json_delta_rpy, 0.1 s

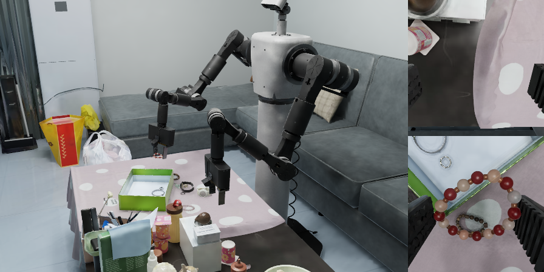R 561 -115 152, 11 5 -99, 49 -87 1, 57. L 483 432 191, -1 -2 -100, 2 -100 2, 80. Camera 984 1680 916, -32 -88 -34, -94 34 0

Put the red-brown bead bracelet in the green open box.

{"right": {"position": {"x": 2.7, "y": 1.6, "z": 3.0}, "rotation": {"roll": 0.0, "pitch": -0.4, "yaw": 0.1}, "grip": 0.54}}
